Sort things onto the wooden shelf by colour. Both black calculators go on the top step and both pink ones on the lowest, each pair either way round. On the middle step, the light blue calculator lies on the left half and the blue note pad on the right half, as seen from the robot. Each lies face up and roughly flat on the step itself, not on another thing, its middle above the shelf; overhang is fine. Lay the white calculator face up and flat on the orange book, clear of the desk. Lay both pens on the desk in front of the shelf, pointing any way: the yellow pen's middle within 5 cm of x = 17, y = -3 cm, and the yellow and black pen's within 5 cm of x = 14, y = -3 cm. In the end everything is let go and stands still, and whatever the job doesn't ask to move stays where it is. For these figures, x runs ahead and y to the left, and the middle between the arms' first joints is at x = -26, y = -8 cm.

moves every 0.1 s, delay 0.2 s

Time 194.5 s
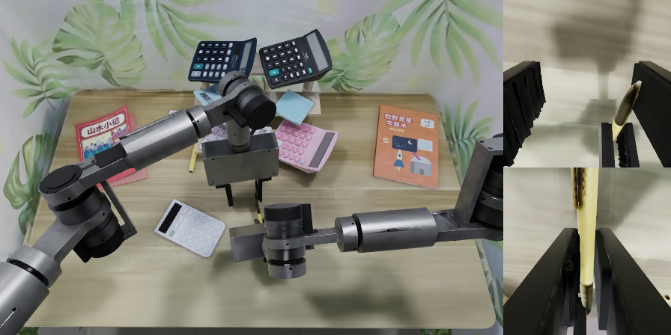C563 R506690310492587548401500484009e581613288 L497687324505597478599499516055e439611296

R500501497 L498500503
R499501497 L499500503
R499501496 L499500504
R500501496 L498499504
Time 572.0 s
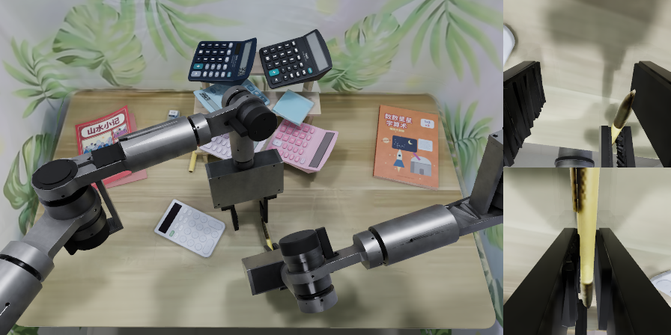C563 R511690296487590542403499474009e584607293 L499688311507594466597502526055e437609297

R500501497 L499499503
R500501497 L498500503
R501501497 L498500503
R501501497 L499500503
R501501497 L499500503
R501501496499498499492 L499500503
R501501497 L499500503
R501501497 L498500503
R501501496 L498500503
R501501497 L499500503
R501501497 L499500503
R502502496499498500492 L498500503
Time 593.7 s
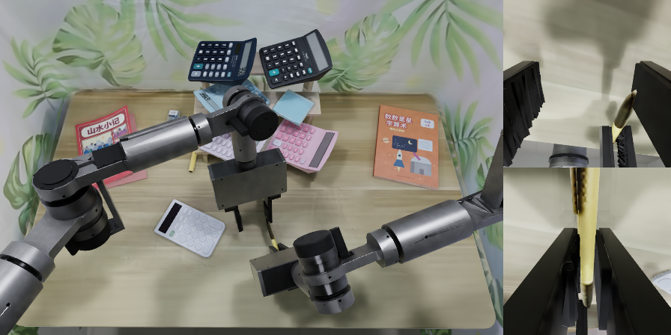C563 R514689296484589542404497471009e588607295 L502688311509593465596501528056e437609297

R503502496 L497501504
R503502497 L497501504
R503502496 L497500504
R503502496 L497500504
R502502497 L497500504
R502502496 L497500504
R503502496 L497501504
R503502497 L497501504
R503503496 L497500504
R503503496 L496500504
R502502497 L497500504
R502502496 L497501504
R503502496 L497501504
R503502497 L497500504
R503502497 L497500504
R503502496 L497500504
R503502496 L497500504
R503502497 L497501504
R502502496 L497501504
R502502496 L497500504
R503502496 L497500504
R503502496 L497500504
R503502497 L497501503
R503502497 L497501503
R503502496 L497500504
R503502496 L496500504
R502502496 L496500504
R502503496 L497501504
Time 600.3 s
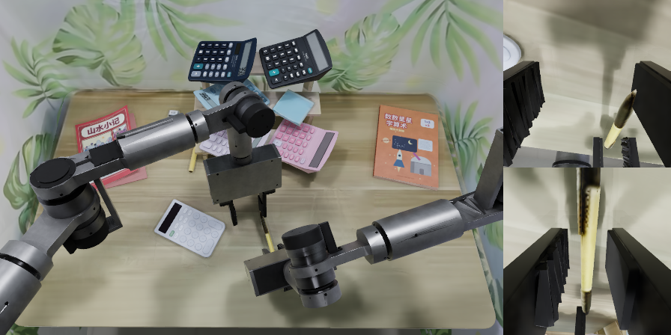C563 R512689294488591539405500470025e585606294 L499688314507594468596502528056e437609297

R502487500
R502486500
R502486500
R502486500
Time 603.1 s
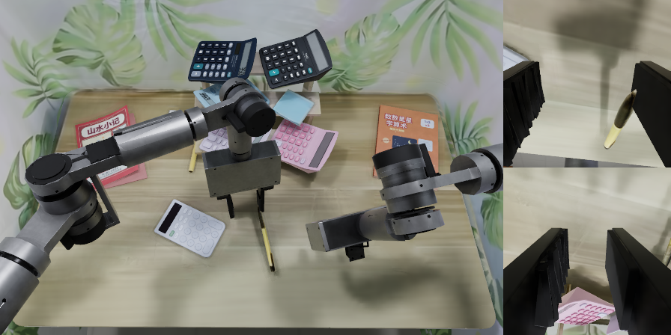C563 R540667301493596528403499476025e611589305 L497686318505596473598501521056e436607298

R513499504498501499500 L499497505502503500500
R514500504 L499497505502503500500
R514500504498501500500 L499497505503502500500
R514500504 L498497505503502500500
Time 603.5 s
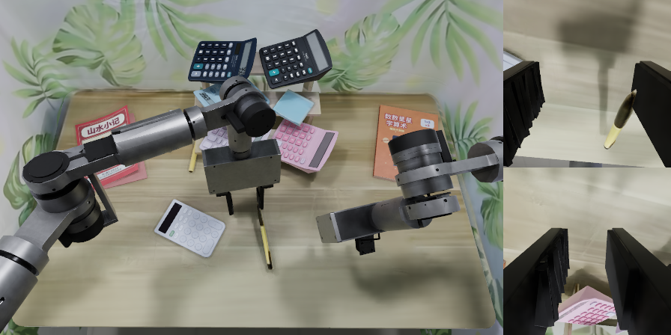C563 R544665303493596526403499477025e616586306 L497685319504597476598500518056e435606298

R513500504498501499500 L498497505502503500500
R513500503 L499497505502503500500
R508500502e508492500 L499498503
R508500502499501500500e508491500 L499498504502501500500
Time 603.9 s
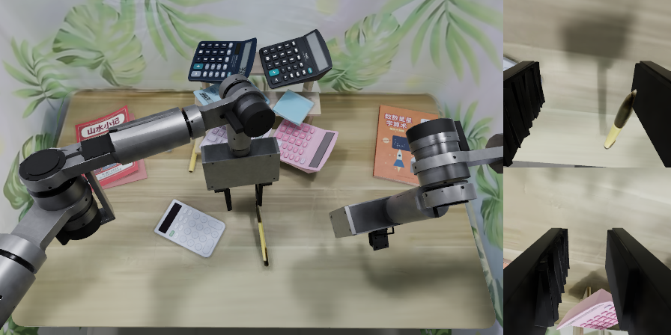C563 R551666304494597523402499478025e622584306 L496684321503598479599500514056e435605299

R511500504498501500500 L499498505503502501500
R511500504 L499498504503503501500
R510500503499501499500 L499498504502503500500
R509500502 L499498504
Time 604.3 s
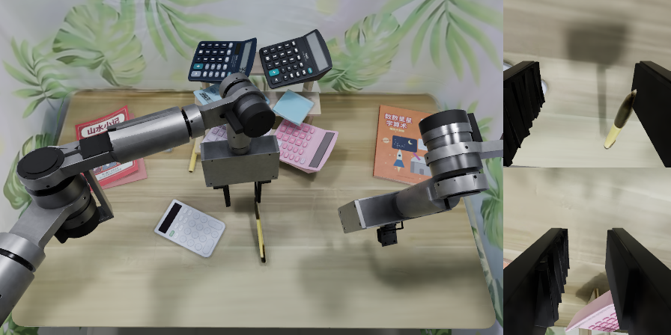C563 R554666305494597522402499479025e627582306 L496683323502598482599500512056e434605299

R508500502499500500500 L499498504502501500500
R507500502498501500500 L499498503502502500500
R507500502 L499498503
R506500502e505492499 L499498503502501500500
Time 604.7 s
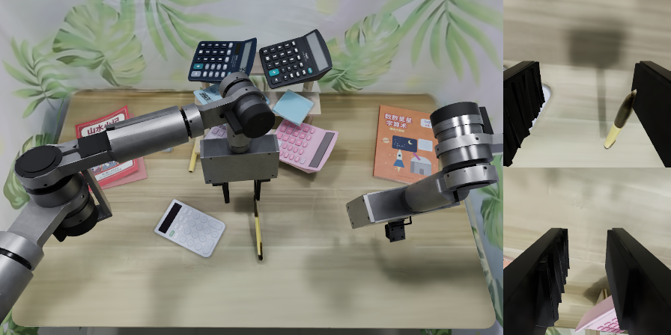C563 R558666306495598520402499480025e630581305 L495683324501599484600500509056e434604299

R505500502e503491499 L499498502
R505499502 L499499502501502500500
R504500501499500500500 L500500503
R504500501 L500500503501501500500
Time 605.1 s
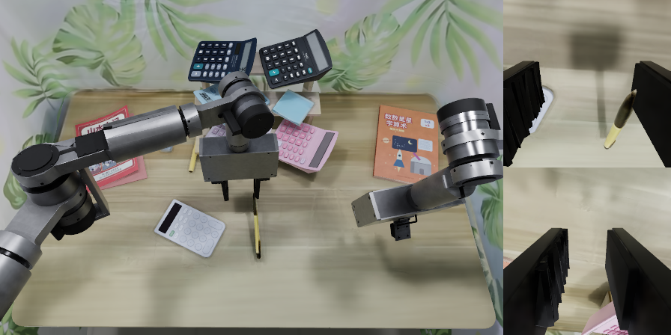C563 R560666307495598519402499480025e633579305 L495682325501599486600500507056e433604300

R504500501 L500499502
R503500501 L499499502501501500500
R503500501499501499500
R503500501 L500500501501501500500
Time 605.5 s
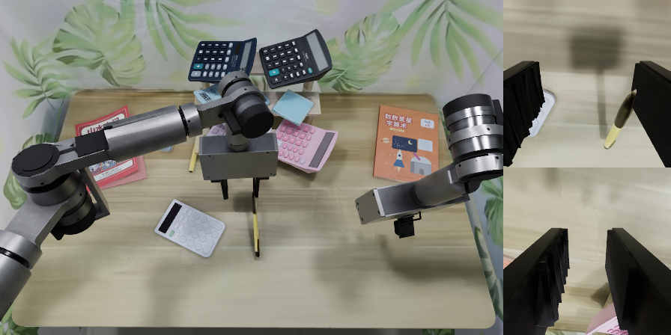C563 R562666308495598518402499480025e634579305 L494682326501599487600500506056e433604300

R502500501 L500500502
R502500501e502493499 L500500502501501500500
R502500501e502492499
R503500501 L499500501
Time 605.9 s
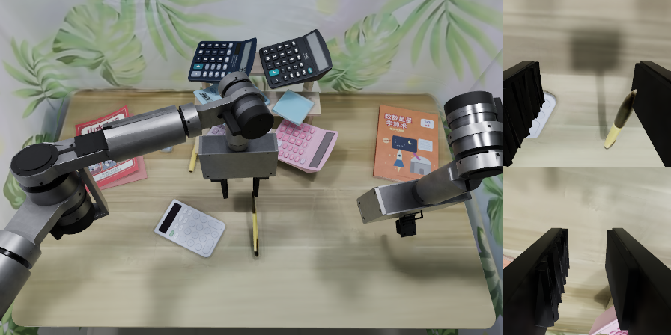C563 R563666308496598517402499481025e635579304 L494682326501599488600500505056e433604300

R502500501 L499500502501501500500
R502500501
R502500500
L499500502501502500500
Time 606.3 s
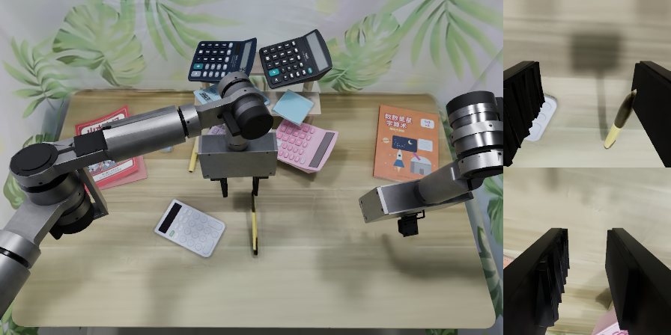C563 R564666308496598517402499481024e635577304 L494682327501599489600500504056e433603300

L499500503
L499500502502501500500
hold
hold
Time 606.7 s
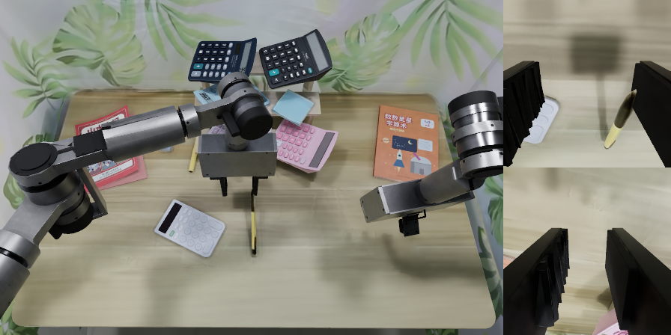C563 R564666308496598517402499481024e636577304 L494682328500600490600500502056e433603300

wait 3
L500501501
L500503501
L500504500
L500503500
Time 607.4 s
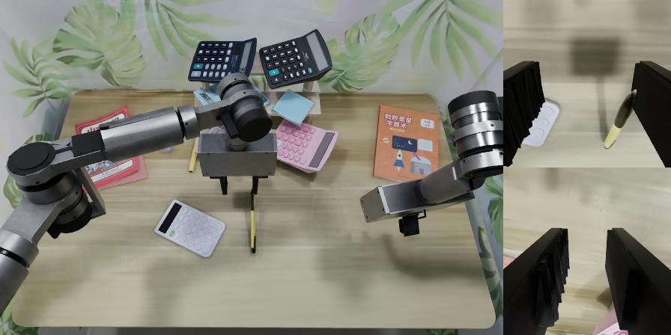C563 R564666308496598517402499481024e636577304 L494682328501600492600499501056e432603300

L500503500
L500503501
L500504501
L500504500
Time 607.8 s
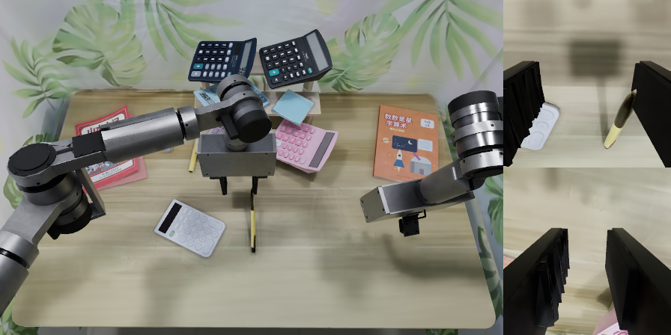C563 R564666308496598517402499481024e636577304 L494683329501600492600499502056e432604300

L500503500
L500503501
L499503500
L499502500
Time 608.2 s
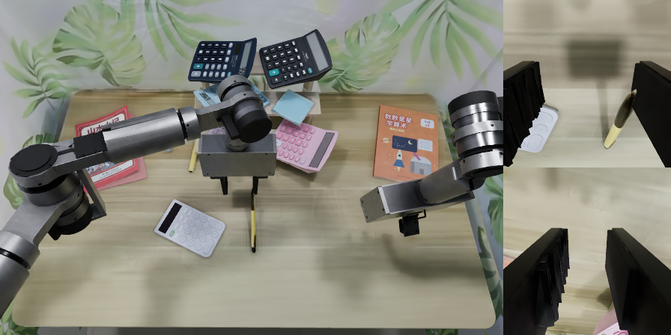C563 R564666308496598517402499481024e636577304 L494684329501600492600499501056e432604300

L499502500
L499502500
hold
L499502500
L499502500
hold
hold
hold
L499502500
hold
hold
hold
hold
hold
L499502500
L499502500
hold
L499502500
L499502500
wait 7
L499502500
L499502500
hold
L500502500
hold
hold
hold
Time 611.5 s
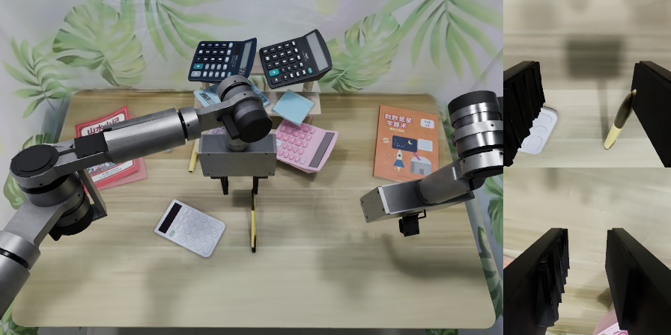C563 R564666308496598517402499481024e636577304 L494684329501600492600499500056e433604300

L499502500
L499502500
L499502500
L499502500
L499502500
hold
L499502500
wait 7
L499502500
L499502499
hold
hold
L499502500
hold
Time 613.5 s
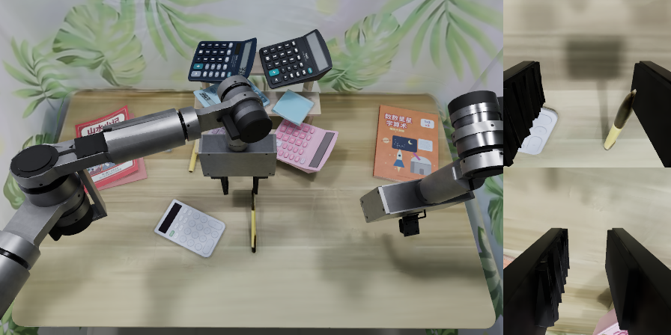C563 R564666308496598517402499481024e636577304 L494684329501600492600499500056e433604299

hold
hold
L499502500
L499502500
hold
L499502500
L499502500
hold
hold
hold
L499502500
L499502500
L499502500
hold
hold
L499502500
hold
L499502500
hold
hold
hold
hold
L499502500
L499502500
hold
hold
L499502500
hold
L499502499
L499502500
hold
hold
hold
L499502500
L499502500
L499502500
hold
hold
L499502500
hold
L499502500
hold
hold
hold
L499502500
L499502500
hold
hold
L499502499
L499502500
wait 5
L499502499
L499502499
hold
L499502500
hold
hold
hold
L499502500
L499502500
L499502500
hold
L499502500
hold
L499502499
hold
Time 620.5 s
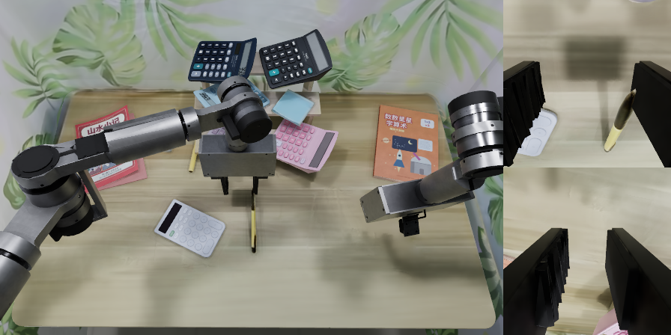C563 R564666308496598517402499481024e636577304 L494685329501600492600499500056e433604299

hold
L499502500
hold
L499502500
hold
hold
hold
L499502500
hold
hold
hold
L499502500
L499502500
L499502500
L499502500
L499502500
L499502500
hold
L499502499
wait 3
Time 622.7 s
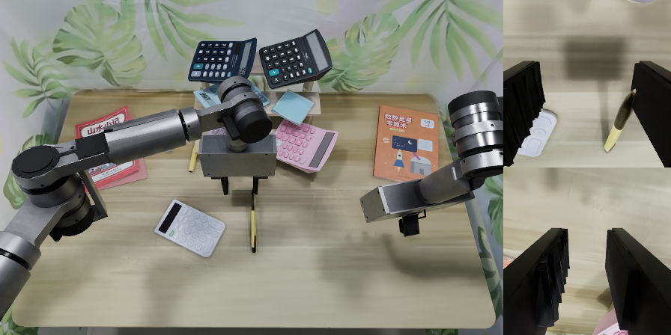C563 R564666308496598517402499481024e636577304 L494685329501600492600499500056e433604299

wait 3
L499502500
L499502500
L499502500
L499502500
L499502500
L499502500
L499502499
hold
hold
L499502500
L499502500
hold
L499502500
L500502500
L499502500
L499502500
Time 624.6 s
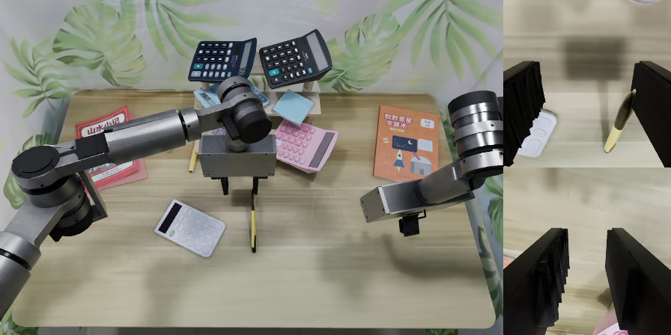C563 R564666308496598517402499481024e636577304 L494685329501600492600499500056e433605299

L499502499
L499502500
L499502500
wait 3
L499502500
L499502500
hold
L499502500
L499502499
hold
L499502500
L499502500
L499502500
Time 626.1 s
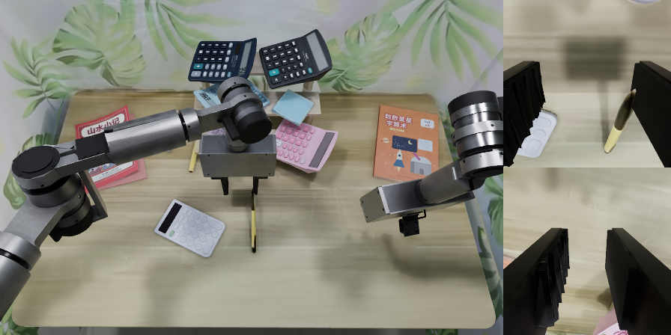C563 R564666308496598517402499481024e636577304 L494685329501600492600499500056e433605299

hold
L499502500
L499502500
L499502500
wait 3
L499502499
L499502499
L499502500
L499502500
hold
hold
L499502500
L499502500
L499502500
L499502500
L499502499
L499502499
L499502500
L499502500
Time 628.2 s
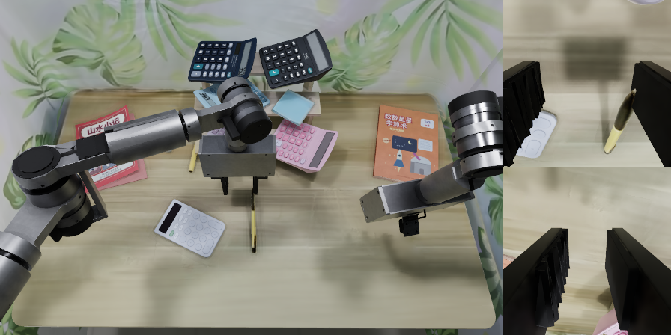C563 R564666308496598517402499481024e636577304 L494685329501600492600499500056e433605299

L499502500
L499502500
L499502500
L499502500
hold
L499502500
L499502500
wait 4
L499502499
L499502499
L499502500
hold
L499502500
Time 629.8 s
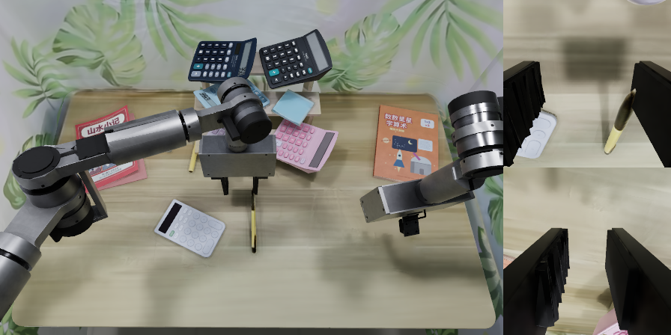C563 R564666308496598517402499481024e636577304 L494685330501600492600499500056e433605299

L499502500
L499502500
hold
L499502500
L499502500
L499502500
L499502500
L499502499
L499502499
hold
hold
L499502500
L499502500
L499502500
L499502500
hold
L499502500
L499502500
L499502499
L499502499
hold
hold
L499502500
L499502500
L499502500
L499502500
hold
L499502500
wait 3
L499502499
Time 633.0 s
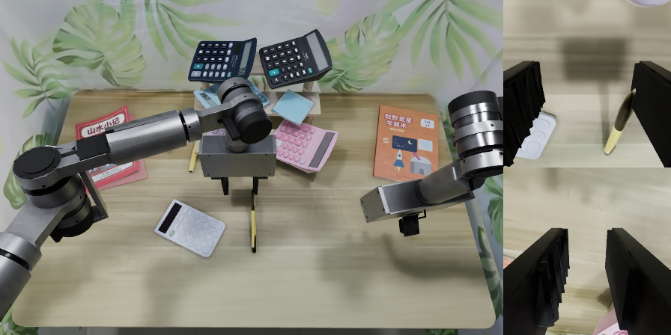C563 R564666308496598517402499481024e636577304 L494686330501600492600499500056e433605299

hold
L499502500
L499502500
L499502500
L499502500
hold
L499502500
hold
hold
hold
L499502500
L499502500
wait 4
L499502499
hold
L499502500
L499502500
hold
hold
L499502500
L499502500
hold
L499502500
hold
L499502500
hold
hold
hold
L499501499
hold
L499502500
L499502500
L499502500
L499502500
L499502500
L499502500
L499502500
L499502499
L499502499
L499502500
L499502500
